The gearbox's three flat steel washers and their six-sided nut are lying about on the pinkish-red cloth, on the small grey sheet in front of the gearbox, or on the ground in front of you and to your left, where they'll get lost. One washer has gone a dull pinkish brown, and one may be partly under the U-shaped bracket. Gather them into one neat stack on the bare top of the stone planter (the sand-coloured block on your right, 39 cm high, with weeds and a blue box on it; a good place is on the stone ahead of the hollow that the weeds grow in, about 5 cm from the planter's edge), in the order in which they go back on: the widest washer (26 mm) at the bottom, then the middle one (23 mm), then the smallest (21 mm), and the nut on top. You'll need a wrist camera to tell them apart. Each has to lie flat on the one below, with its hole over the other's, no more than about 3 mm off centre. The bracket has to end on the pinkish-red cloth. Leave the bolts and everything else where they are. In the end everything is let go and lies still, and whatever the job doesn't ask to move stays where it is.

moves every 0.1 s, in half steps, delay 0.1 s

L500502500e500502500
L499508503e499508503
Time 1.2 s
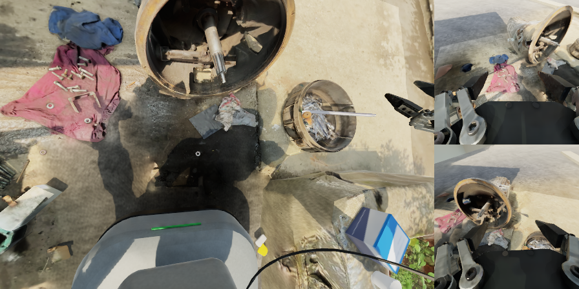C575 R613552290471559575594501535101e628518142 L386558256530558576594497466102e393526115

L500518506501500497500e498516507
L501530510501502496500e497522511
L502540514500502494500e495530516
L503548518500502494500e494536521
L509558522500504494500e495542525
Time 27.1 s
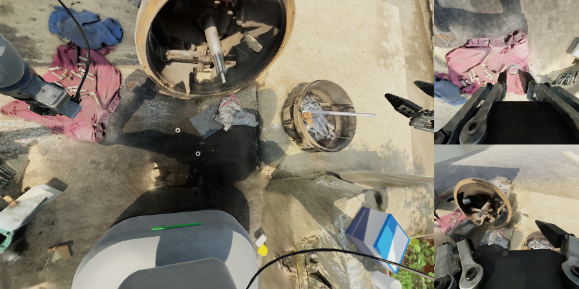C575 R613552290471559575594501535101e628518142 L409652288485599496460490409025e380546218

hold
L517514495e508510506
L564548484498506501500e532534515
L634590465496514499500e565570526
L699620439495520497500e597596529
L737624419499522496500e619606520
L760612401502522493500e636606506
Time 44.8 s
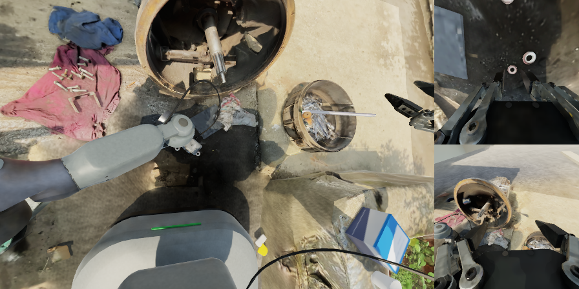C575 R613552290471559575594501535101e628518142 L498690269500600500438500421035e426574230

L498476501
L473448502500496500500
L450426501500494500500
L428422503502492499500
L422428499502490499500
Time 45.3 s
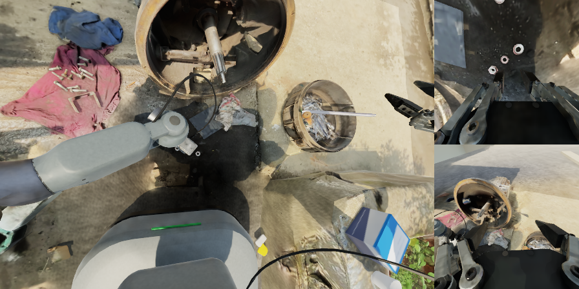C575 R613552290471559575594501535101e628518142 L491679268500600499440499420035e417570229

L412434494502490499500
L413434496501490497500
L412432494501490497500
L411432496502490499500
L413434496502490499500
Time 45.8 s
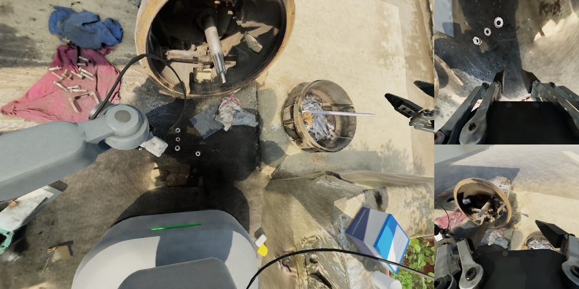C575 R613552290471559575594501535101e628518142 L468664266500600499448499414035e394560223

L411434498502488499500
L409434497502488499500e426432464
L409434497502490499500e432428462
L407436497502490499500
L410436494500490500500
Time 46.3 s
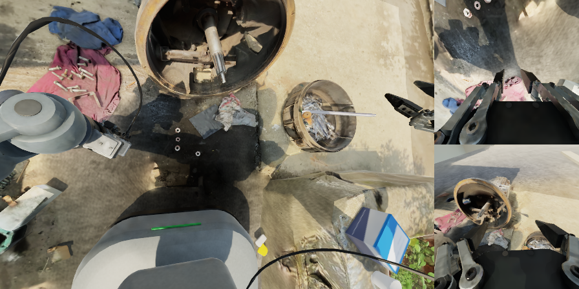C575 R613552290471559575594501535101e628518142 L444649264500600499457499410035e377545213

L446460502503494501500
L485484505
L504496501
hold
hold
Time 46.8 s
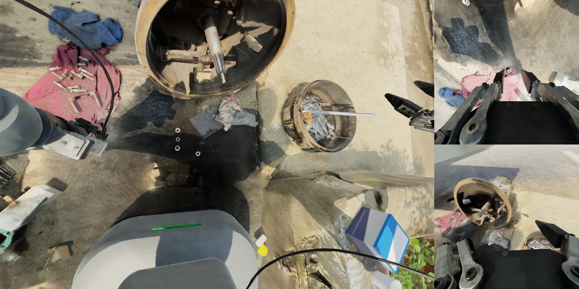C575 R613552290471559575594501535101e628518142 L436642264500600500460500408035e371538208

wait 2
R498502501e501502502
R488506502500496500500e501506504
R475512506501494502500e503514510
R461516508499490503500e505520517
R449520510499486503500e505524524
R435522512501482502500e507528529
R424526513501480502500e506532534
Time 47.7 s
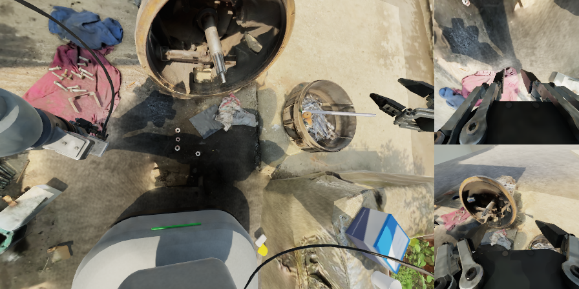C575 R605556291464559573591503542101e629522146 L436642263500600500460500408035e371538208

R414526514500476500500e509534541
R407524512500472500500e508532548
R400524510499470498500e510530551
R400524508501470496500e509528556
R396522503500468494500e510524560
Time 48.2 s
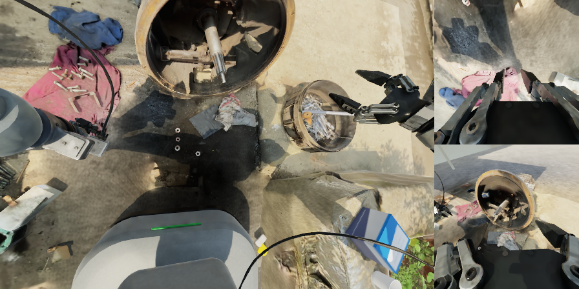C575 R583563294450560563579502561101e631530156 L436642263500600500460500408035e371538208

R399522498500466492500e509518562
R404520494500466487500e509510564
R414522491500466485500e509504564
R422522486501466483500e509498564
R435524485500468481500e508492560
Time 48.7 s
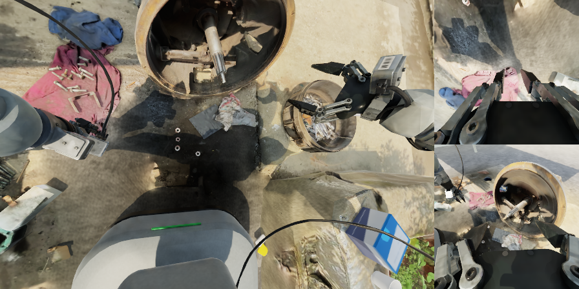C575 R560569293441566546558494581101e633533172 L436642264500600500460500408035e371538208

R445524479499468477500e508486558
R460524479499470475500e508480554
R473524479499474475500e508476548
R488526481499476475500e506472540
R499524482499478475500e506472534
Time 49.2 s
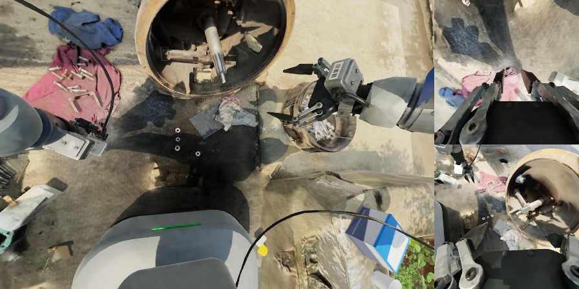C575 R550576288446578531533486593101e635529185 L436642264500600500460500408035e371538208

R507522483501482475500e506470527
R514520485499484477500e505470522
R518518484498486480500e504472520
R524516489500490479500e504474513
R526512490500492481500e504476511
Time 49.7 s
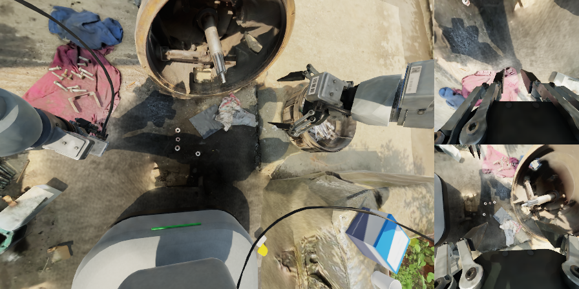C575 R552581284458587524517482597101e637523191 L436642264500600500460500408035e371538208

R522510489500492485500e503480510
R521508494498494488500e502484508
R515506493497496490500e502490506
R510502497e501494504
R506502500e500496500
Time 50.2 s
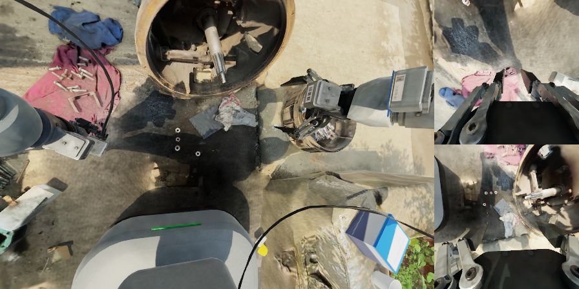C575 R558584282468592521509481598101e637518193 L436642264500600500460500408035e371538208

R504502501
hold
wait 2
R496510501e499504504
R485540505496498501500e493522519
R466584506492494500500e481550541
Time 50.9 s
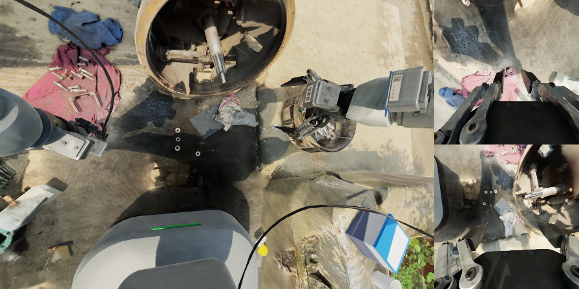C575 R558586283469593521509481598101e636520195 L436642264500600500460500408035e371538208

R444628503487488500500e469574562
R422664491482484497500e453588579
R402690474481478493500e436596591
R383704454482468489500e417600597
R373708435485458484500e399598598
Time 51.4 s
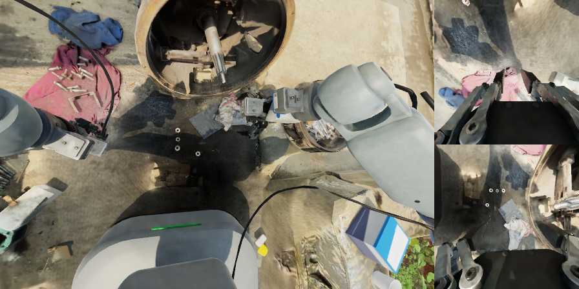C575 R540623281470595506493492599101e625538212 L436642264500600500460500408035e371538208

R373700420490452480500e383590595
R379682414495446478500e372576588
R391660419503442476500e367564579
R408632434509442476500e368550566
R425606448512446479500e378536552
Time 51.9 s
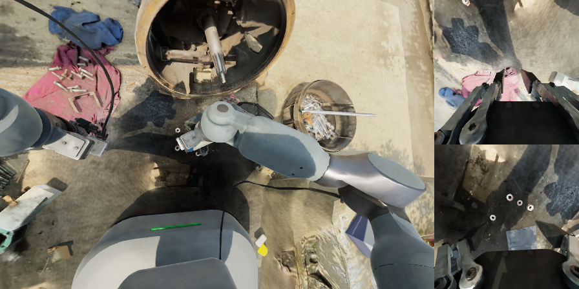C575 R509668262489599494449499586101e596558233 L436642264500600500460500408035e371538208

R442578468514454483500e395522539
R457554484512464486500e418514527
R475530495508478491500e450508515
R491512499503492497500e481502506
R501504504
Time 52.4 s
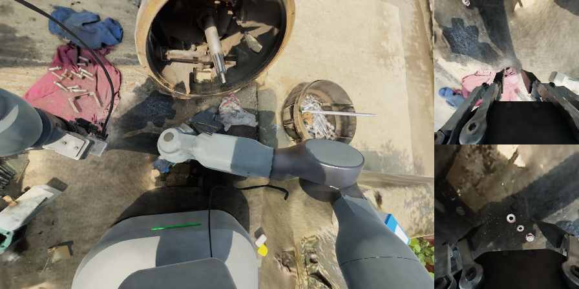C575 R497683255501600502425499566101e575563241 L436642264500600500460500408035e371538208

R501500502
hold
hold
hold
R498506501500500500466
R499512503500500500466
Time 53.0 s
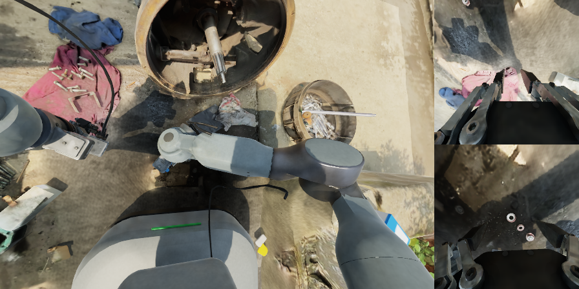C575 R497683256501600502425499566098e575563241 L436642264500600500460500408035e371538208

R500514500500500500474
R501514497500500500464
R499514498500498500471
R498514501500498500479
R497514499500500500490e495516485
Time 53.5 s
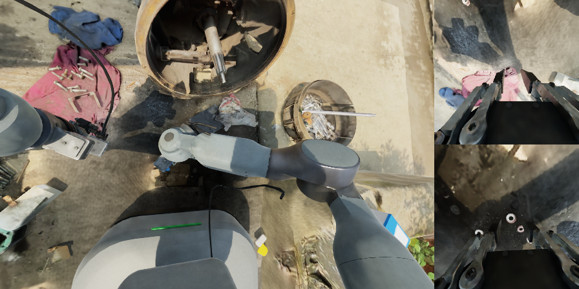C575 R497686257501600503424499565044e574564241 L436642264500600500460500408035e371538208

R499516498500500500495e497518482
R499512496
R498508501
R496506501
R496508499
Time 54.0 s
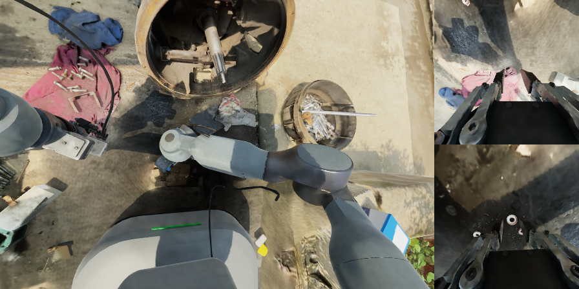C575 R498689256501600503424499565037e573566239 L436642264500600500460500408035e371538208

R498508501
R500500500
hold
R500498500
hold
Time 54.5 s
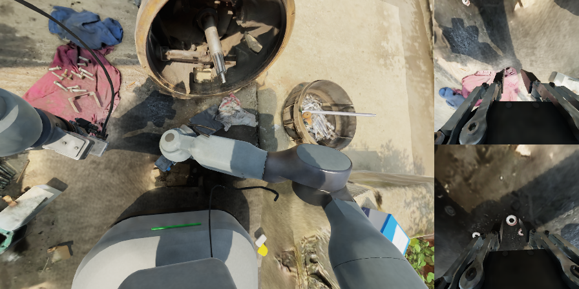C575 R497689256501600503424499565037e573567238 L436642264500600500460500408035e371538208

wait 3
R498500501
R497500503
R497502503
R496504501
R498502501
R498502501
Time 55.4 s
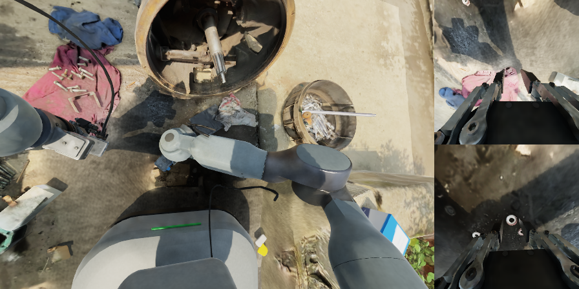C575 R498689257501600503424499565037e573567238 L436642264500600500460500408035e371538208

R496502501500500500482
R496502499500500500482
R496502501500500500487e499510490
R497500499500500500495e499510490
R497500499500500500495
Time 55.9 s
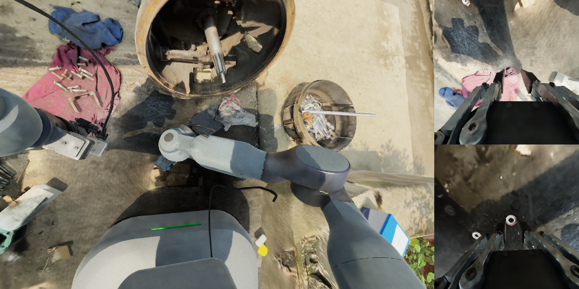C575 R497689257502600503424500565024e572567238 L436642264500600500460500408035e371538208

R500500500500500500495
R500500500500500500505
hold
R500492500
R500484500
R532456503500504500500
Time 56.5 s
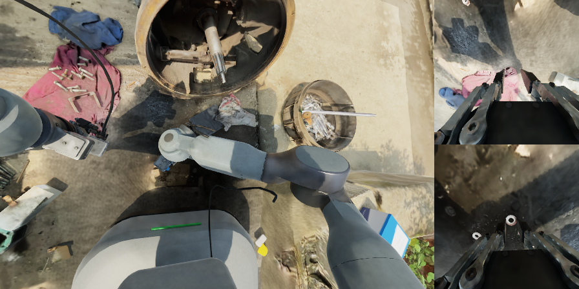C575 R497689256501600502424500565024e574567237 L436642264500600500460500408036e371538208

R563430508500510500500
R587424511501514502500
R583428506501512504500
R589432504501514502500
R590432506500514500500e591460462
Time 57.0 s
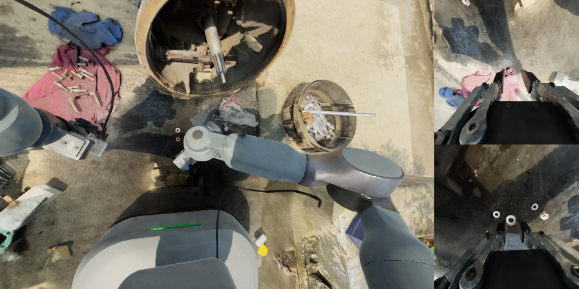C575 R516674257502600502431500572024e593558235 L436642264500600500460500408036e371538208

R591432510501514502500e589458456
R590434508501514502500
R594434507501514502500
R591432510503514501500
R595432510502514499500
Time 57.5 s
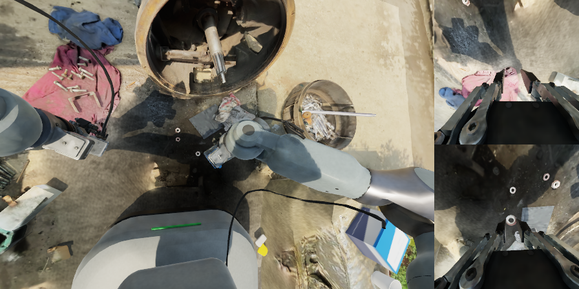C575 R541659258502600501441500581024e615546225 L436642264500600500460500408036e371538208

R593432509500514500500
R595432508503516501500
R596434506503516501500
R594434500502514499500
R595432502502516499500
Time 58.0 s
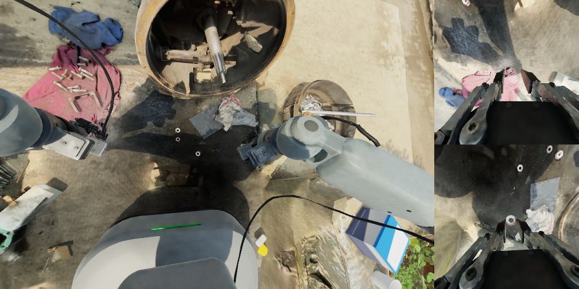C575 R565643259502600501453500588024e630529210 L436642264500600500460500408036e371538208

R596432498502516499500
R599434497502516499500
R596434491502518499500
R598432491502518499500
R596432487502518499500
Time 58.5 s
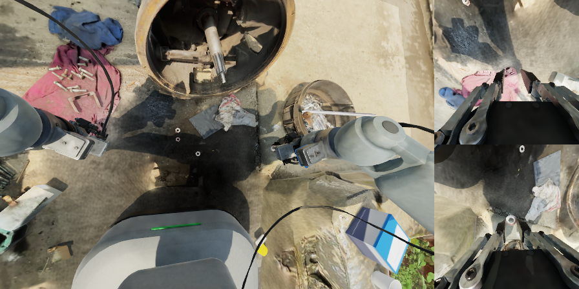C575 R587629257502600501466500594024e638514194 L436642264500600500460500408036e371538208

R598434486501518497500
R597434483501518497500
R597432483501520497500
R600434478501520497500
R600434478502520499500
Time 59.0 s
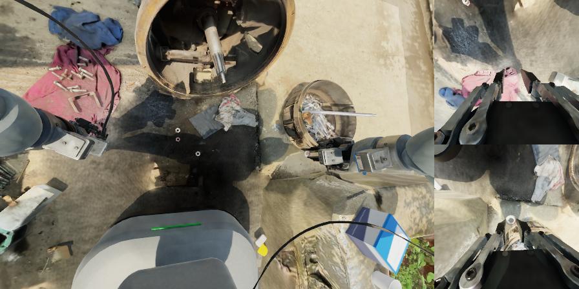C575 R612612251502600500483500599024e638498175 L436642264500600500460500408036e371538208

R601434473502522499500
R601434473501522497500
R597434470501520497500
R597432468501522497500
R598432465499522498500
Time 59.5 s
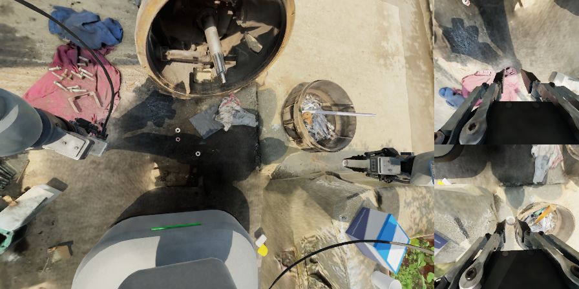C575 R633598244502600500499500600024e635489161 L436642264500600500460500408036e371538208

R598434465499522498500
R600434463501522497500e481462472
R598434459501524497500e480458477
R599434455501524496500
R597434455499522498500
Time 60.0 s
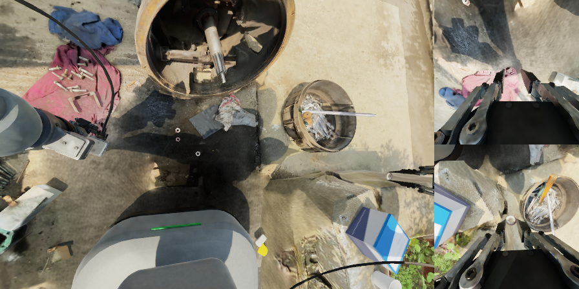C575 R658581234502600500520500598024e631480153 L436642264500600500460500408036e371538208

R597434455499522498500
R598434457501524497500e489460505
R561458473501514497500e490462507
R529480487499504496500
hold
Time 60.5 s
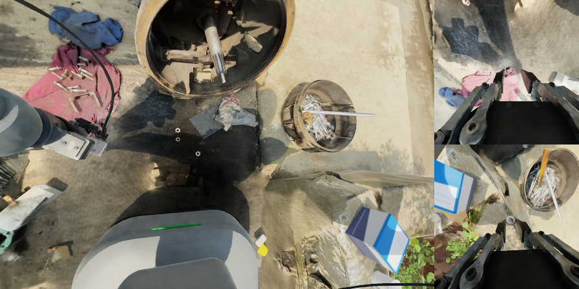C575 R677568225503600500536499593024e628475151 L436642264500600500460500408036e371538208

hold
hold
hold
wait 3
R504514492e500498500
R511548474e496490501
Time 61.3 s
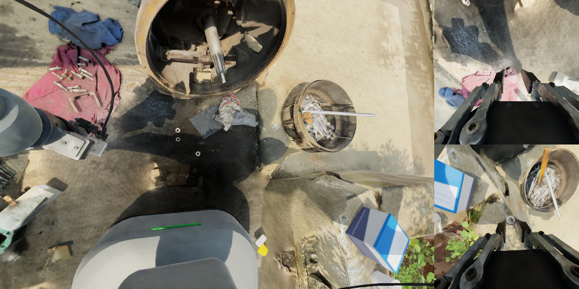C575 R677568225503600500535499594024e628474152 L436642264500600500460500408036e371538208

R516584445e494482502
R513598421e492478500
R506588417e492478500
R501558435e494484500
R498526465e496492501
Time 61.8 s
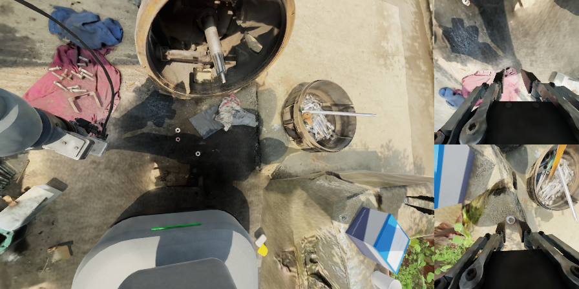C575 R680586213503600501535498594024e627471152 L436642264500600500460500408036e371538208

R499506490
hold
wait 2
R499506498
R499512498
R499514498
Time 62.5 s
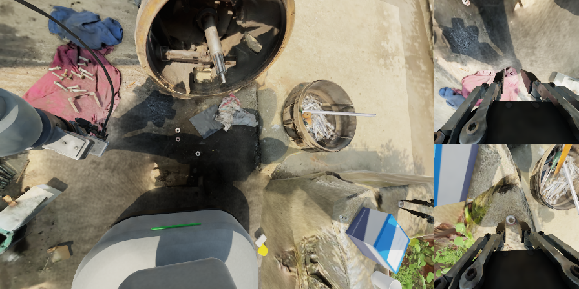C575 R680589210503600500535499594024e627470152 L436642264500600500460500408036e371538208

R499512498
R501508497
R501506497
R500506500
R500506500
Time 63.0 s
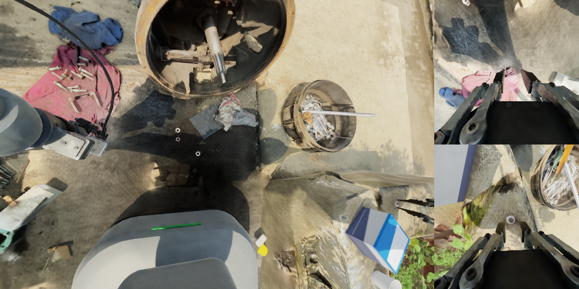C575 R680591210503600500535499594024e627470153 L436642264500600500460500408036e371538208

R500508500
R500508500
R500506500
R502506499
R501506497
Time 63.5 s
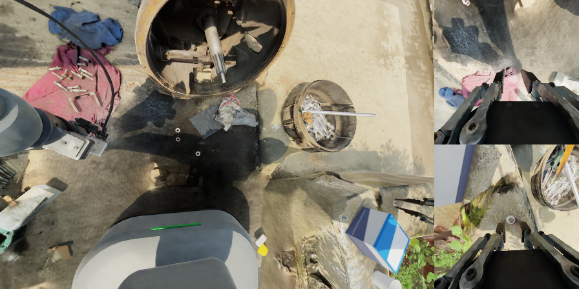C575 R680592210503600500535499594024e628471153 L436642264500600500460500408036e371538208

R501508497
R500500500
hold
R500498500
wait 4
R500500500500500500514
R498500501500500500507
hold
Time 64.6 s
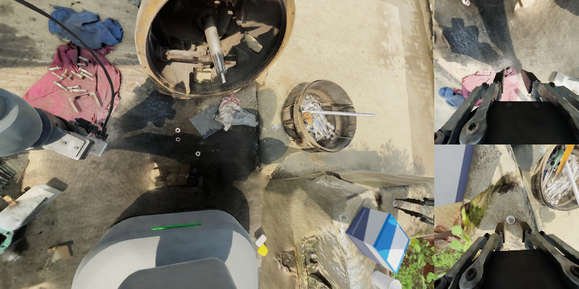C575 R680592210503600500535499594026e628471153 L436642264500600500460500408036e371538208

hold
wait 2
R500498500500500500505
R500496500500500500505
R500484500
R500474500
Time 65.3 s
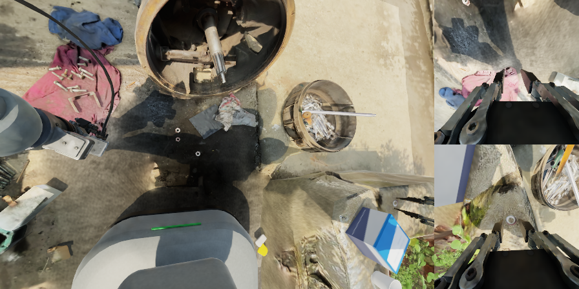C575 R680592210503600500535499594035e627471153 L436642264500600500460500408036e371538208

R485450519502490499500
R466430538500478500500
R449430560500468500500
R440442569502464499500
R434450571503462501500
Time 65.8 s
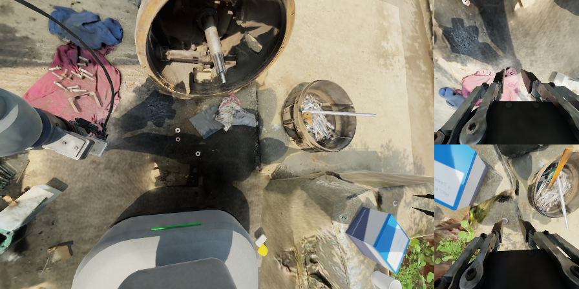C575 R673577217503600500520500598035e625467151 L436642264500600500460500408036e371538208

R435448568501462502500
R435448568500462500500
R434450571500460500500e500480527
R434450571500460500500e500474535
R437448568500462500500
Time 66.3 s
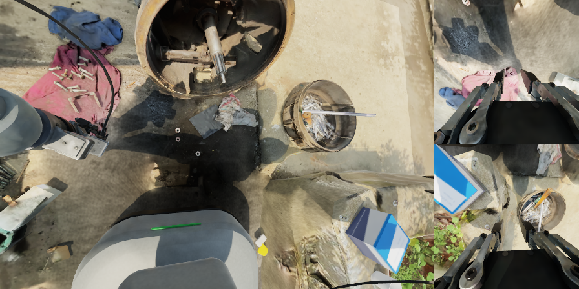C575 R657564234502600501487499599036e625466153 L436642264500600500460500408036e371538208

R462468541500478500500
R484492517500492500500e499492511
Re495490506
hold
hold
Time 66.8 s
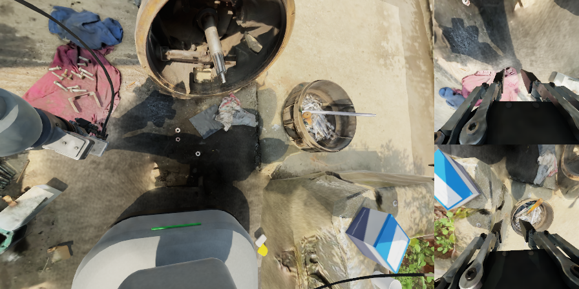C575 R651559240503600501474500596036e625463158 L436642264500600500460500408036e371538208

hold
R496508501501500502500e503504501
R491532505500504506500e510516505
R481566506499506509500e524536516
R469600509496508514500e533554525
R452628513493510517500e540572536
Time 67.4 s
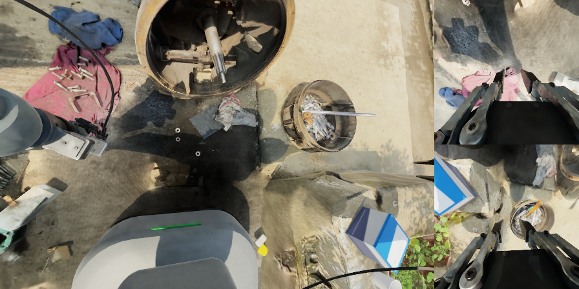C575 R648567242498600501476499597036e628469160 L436642264500600500460500408036e371538208

R436652516491510519500e542588548
R415670518489508520500e541600557
R395682518487506519500e536612570
R371690515486502517500e527620582
R352690510485498513500e514624592
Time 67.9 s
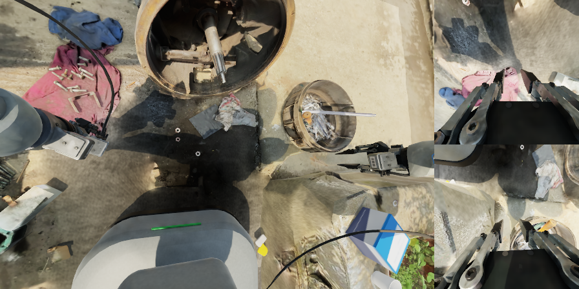C575 R628608247483598494483503598036e637492174 L436642264500600500460500408036e371538208

R334684505484492509500e499626605
R322674500487484504500e483626614
R315660492490480501500e465620618
R315646484493474498500e450610622
R322626486498470494500e434600625
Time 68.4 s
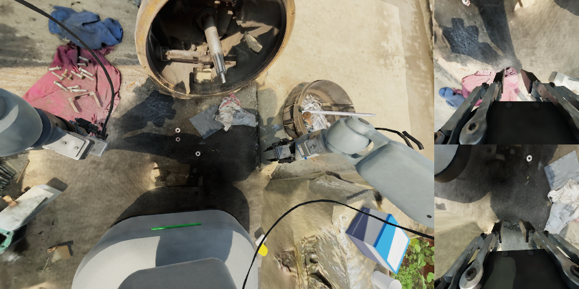C575 R584651249480596482472512595036e634523201 L436642264500600500460500408036e371538208

R332608485501466491500e420588621
R347592486507464489500e410574614
R361576491514462490500e403560605
R379560494515462489500e401546593
R394548501518464490500e402536583
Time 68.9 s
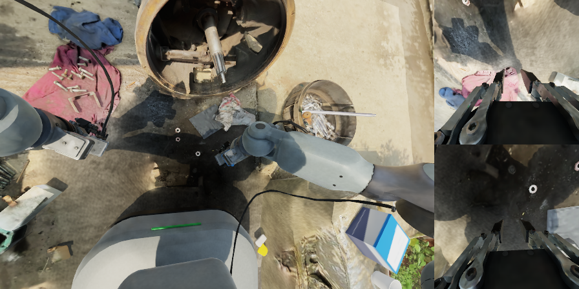C575 R544675247493599485445509583036e613542229 L436642264500600500460500408036e371538208

R408536507519466492500e409524570
R425526508519470494500e419516556
R440518510517476495500e434510543
R461512508513482496500e451506530
R476508505508490498500e470502518
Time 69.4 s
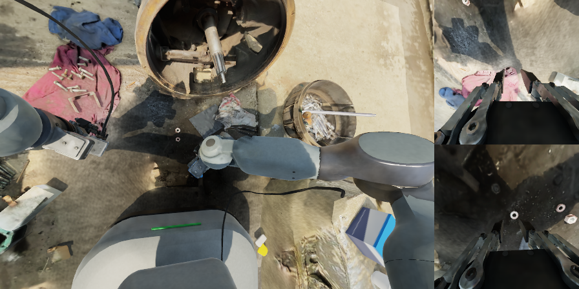C575 R523682249500600500426500568036e593548244 L436642264500600500460500408036e371538208

R495504504e488500508
hold
R504502501
R504502499
hold
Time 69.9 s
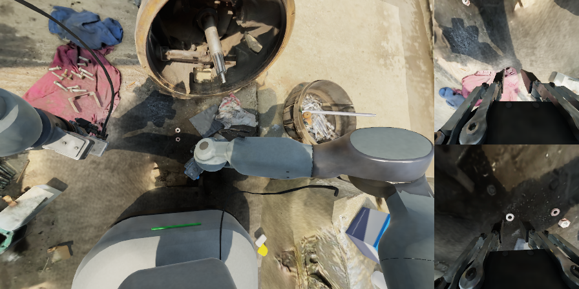C575 R521683249501600502424499565036e590548246 L436642264500600500460500408036e371538208

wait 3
R500508500498500501500
R500512500497500503500
R500514500
R500512500496500501500
R501514502494500502500
R497512503
